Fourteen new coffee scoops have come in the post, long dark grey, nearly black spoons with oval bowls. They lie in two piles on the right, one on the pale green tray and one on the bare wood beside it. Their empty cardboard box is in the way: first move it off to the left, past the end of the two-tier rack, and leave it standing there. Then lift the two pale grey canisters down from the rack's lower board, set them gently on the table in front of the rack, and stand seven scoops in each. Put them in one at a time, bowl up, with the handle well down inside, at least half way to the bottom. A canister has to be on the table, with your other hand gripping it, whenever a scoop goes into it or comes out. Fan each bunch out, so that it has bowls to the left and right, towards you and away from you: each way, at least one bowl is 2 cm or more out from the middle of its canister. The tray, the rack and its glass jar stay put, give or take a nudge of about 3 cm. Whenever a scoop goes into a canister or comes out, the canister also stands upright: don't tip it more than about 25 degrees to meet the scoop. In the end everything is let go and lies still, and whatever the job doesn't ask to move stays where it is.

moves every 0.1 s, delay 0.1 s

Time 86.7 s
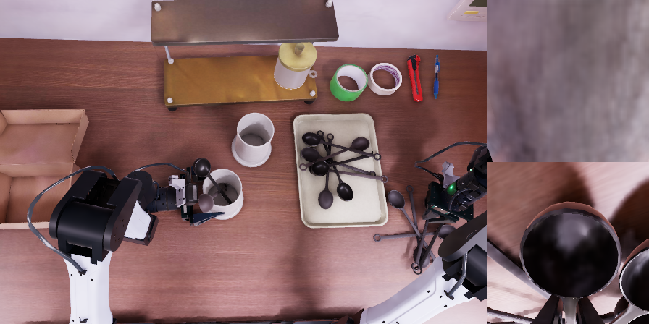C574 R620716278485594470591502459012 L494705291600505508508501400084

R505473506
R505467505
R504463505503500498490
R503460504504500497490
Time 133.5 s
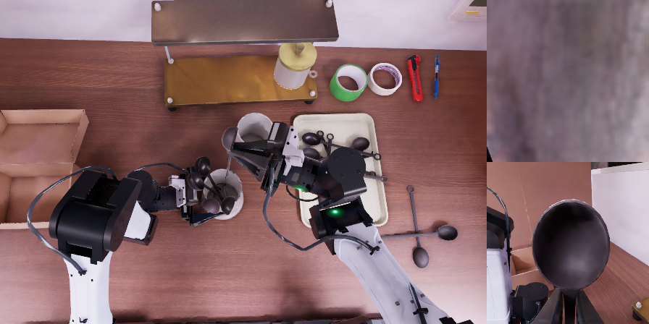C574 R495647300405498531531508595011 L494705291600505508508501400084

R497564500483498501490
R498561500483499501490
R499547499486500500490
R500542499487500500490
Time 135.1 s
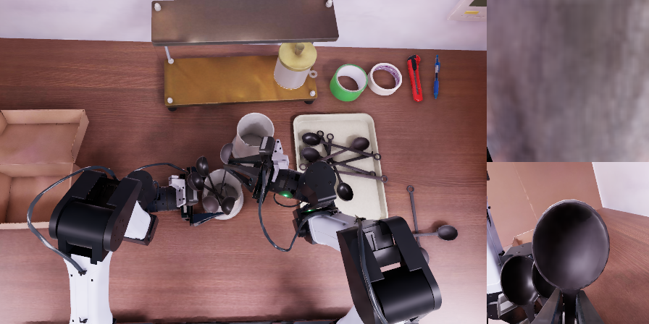C574 R494676301404498528527530592011 L494705291600505508508501400084

R502518497495501499490
R502518497494501499490
R501518497494501499490
R501517497494501499490
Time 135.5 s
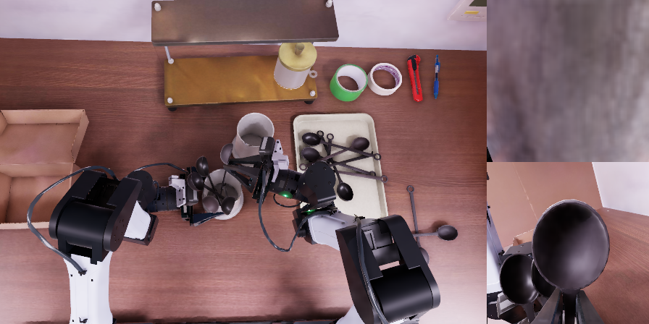C574 R494677301404498528526531591011 L494705291600505508508501400084

R501514498496501499490
R501508499
R501503500
hold
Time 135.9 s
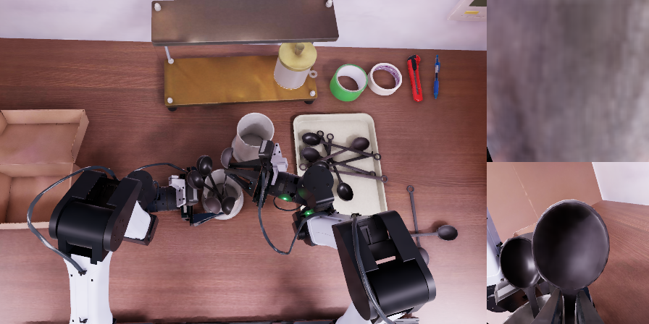C574 R494681300404500529527534590011 L494705291600505508508501400084

hold
hold
hold
R500500500500500500531
R500500500500500500531
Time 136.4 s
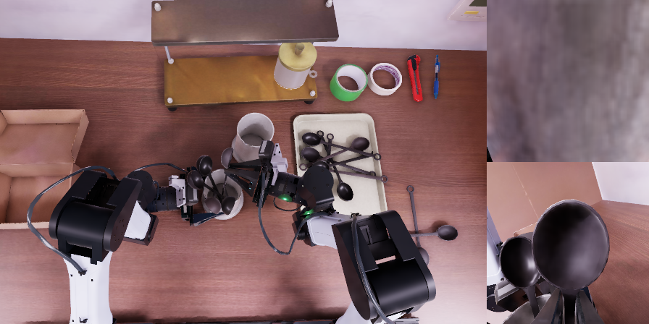C574 R494681300404500529527534590016 L494705291600505508508501400084

R500500500500500500521
hold
hold
hold
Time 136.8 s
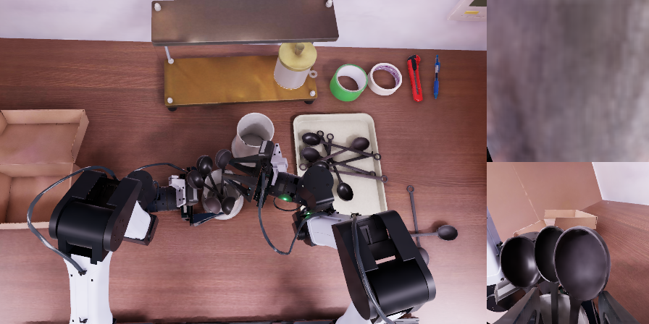C574 R494681300404500529527534590041 L494705291600505508508501400084

R511500497
R522500494
R531499492
R534495489
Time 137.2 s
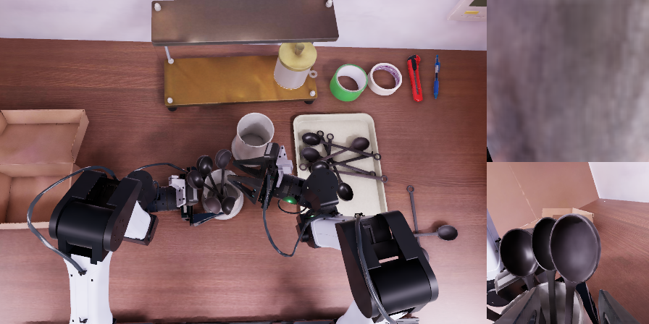C574 R498682300405501531529536589041 L494705291600505508508501400084

R536492486501499500500
R538490485500500500500
R526489488
R523492489497503500500
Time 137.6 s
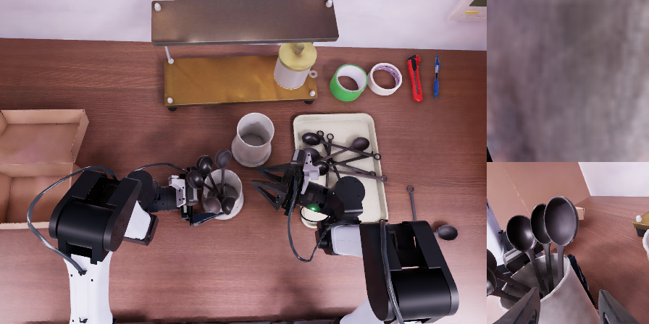C574 R511683297406502535533539586041 L494705291600505508508501400084

R524496490492508500500
R530496492489513500500
R531495495488515499500
R532496497488517499500
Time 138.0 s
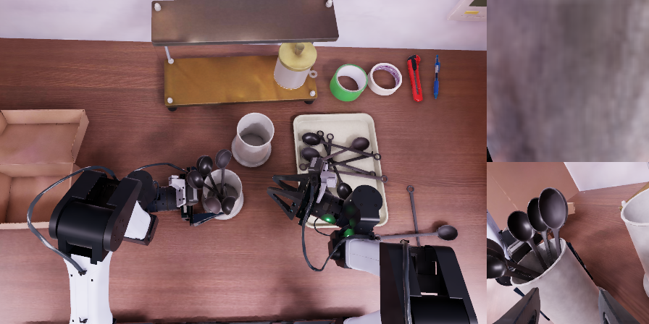C574 R521685292411509544541554573041 L494705291600505508508501400084

R533495498490518499500
R534497499489518498500
R533499498488518498500
R534497499489517498500
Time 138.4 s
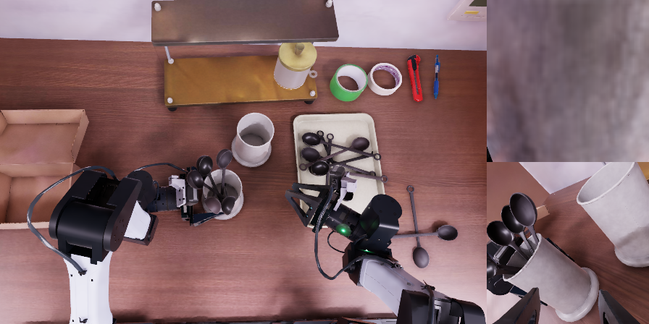C574 R530686291420518557553566554041 L494705291600505508508501400084

R534498498489517497500
R534498498489517497495
R535495500492516495495
R536494502492516495494
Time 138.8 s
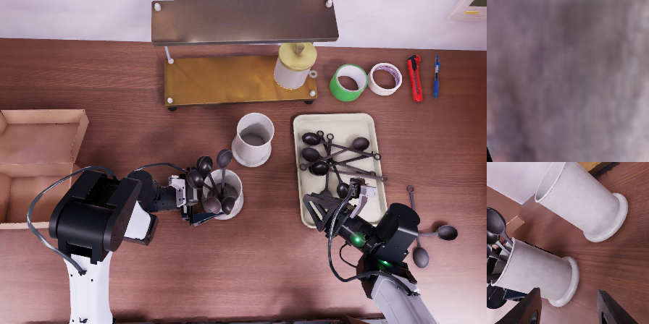C574 R541690287431531566560576526038 L494705291600505508508501400084

R537491505492516494500
R538490505492515494500
R539490505491515494500
R539491504491515494500
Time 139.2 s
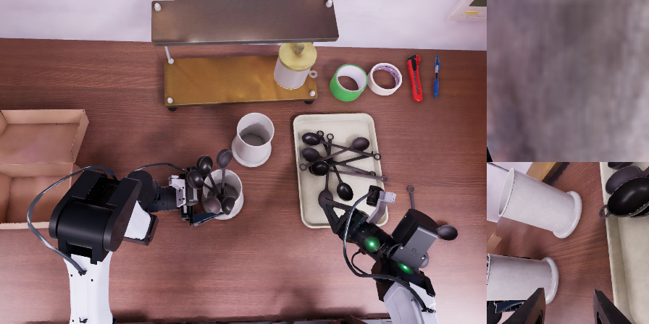C574 R551692284444545569562579498034 L494705291600505508508501400084

R539491503490514494500
R540492502489514494500
R541493502489514494500
R541496501487514495500
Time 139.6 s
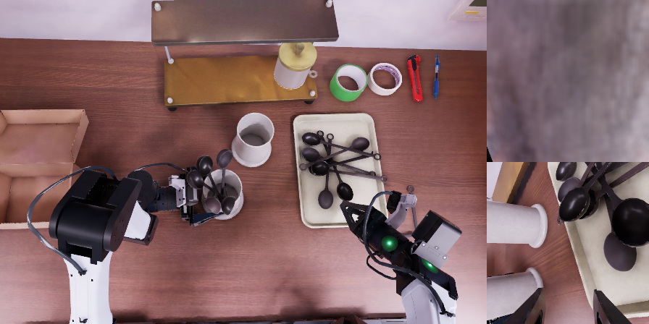C574 R562693282456559568559576473034 L494705291600505508508501400084

R541497500486513495500
R541497500485513496500
R542497499485513496500
R543498498484514497500
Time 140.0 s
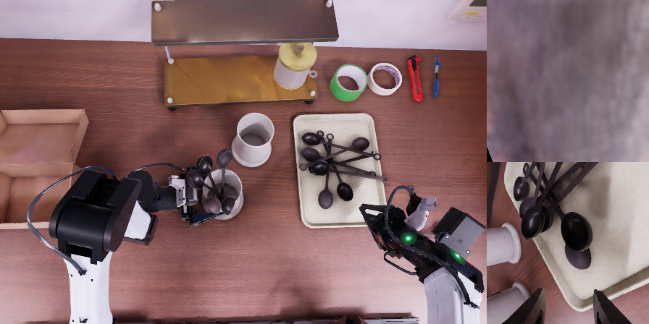C574 R575695280466574558552567446034 L494705291600505508508501400084

R543498497483514497500
R543498497483514498500
R543499496483514498500
R544499496482514499500
